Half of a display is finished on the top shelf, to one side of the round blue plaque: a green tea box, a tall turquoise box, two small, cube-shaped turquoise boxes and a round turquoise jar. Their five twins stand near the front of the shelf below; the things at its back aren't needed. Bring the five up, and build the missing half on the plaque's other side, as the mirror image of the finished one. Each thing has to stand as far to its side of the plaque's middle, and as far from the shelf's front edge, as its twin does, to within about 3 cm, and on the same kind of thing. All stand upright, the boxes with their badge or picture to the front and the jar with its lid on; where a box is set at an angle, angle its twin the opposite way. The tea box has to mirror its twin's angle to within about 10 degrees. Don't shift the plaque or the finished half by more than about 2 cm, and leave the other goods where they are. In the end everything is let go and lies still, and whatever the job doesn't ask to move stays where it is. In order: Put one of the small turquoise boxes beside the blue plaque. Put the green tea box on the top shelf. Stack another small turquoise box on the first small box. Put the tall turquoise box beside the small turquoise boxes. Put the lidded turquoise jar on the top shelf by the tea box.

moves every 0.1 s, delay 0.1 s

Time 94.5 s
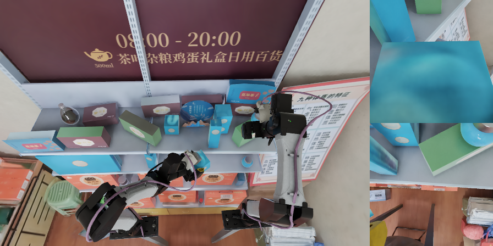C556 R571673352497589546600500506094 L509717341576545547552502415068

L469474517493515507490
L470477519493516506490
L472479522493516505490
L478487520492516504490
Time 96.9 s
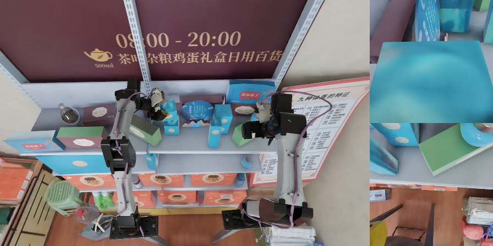C556 R571673352497589546600500506094 L475693400581556520518509402068

L504515488490506494490
L503515489490505494490
L503515489490505494490
L503513489490504494490
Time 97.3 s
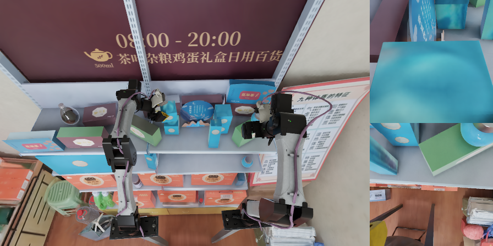C556 R571673352497589546600500506094 L475696400581556517515509401068

L503510489490504494490
L503508488490503494490
L504506488490503494490
L503506488490502494490
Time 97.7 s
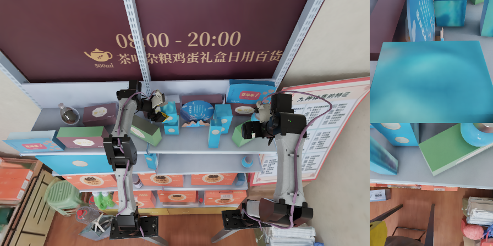C556 R571673352497589546600500506094 L475697400581556516513509401068

L504506488490502494490
L504506488490502494490
L503506489491502494490
L502505491492501496490
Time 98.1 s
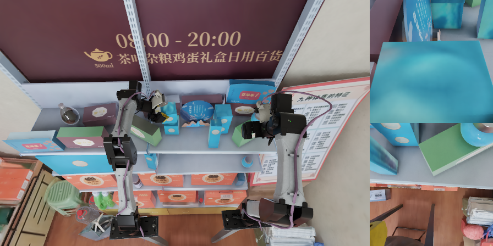C556 R571673352497589546600500506094 L476697399583555513512506401068

L501503494495501497490
L501501496497500498490
L501500498
hold
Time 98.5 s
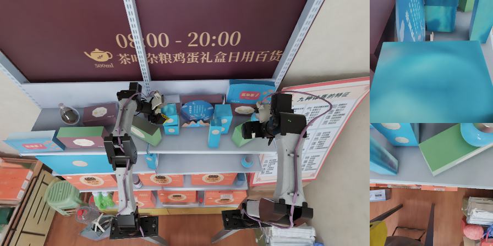C556 R571673352497589546600500506094 L476698397585552510511500401068

hold
hold
hold
hold
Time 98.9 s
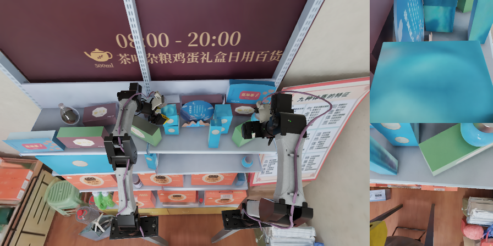C556 R571673352497589546600500506094 L476699397585552509511499401068

L500498501
L500498501
L500498500
L500498500
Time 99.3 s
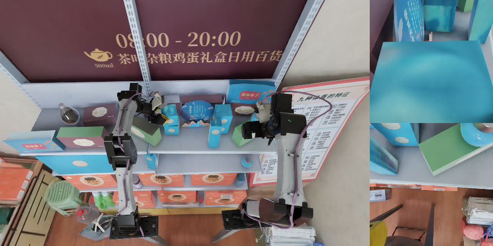C556 R571673352497589546600500506094 L476699397585552509512499401068

L500497500
L500496500
L500496500
L501497502502502501490
L502499504502504501490
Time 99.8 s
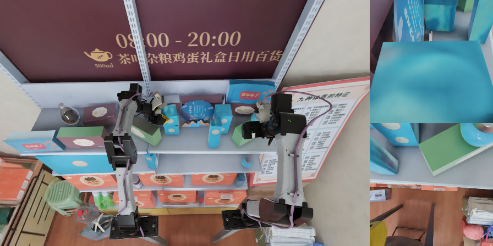C556 R571673352497589546600500506094 L476700397585552509512499401068

L503503505501504501490
L503515504498504501490
L502525501495504501490
L501526500495503501490
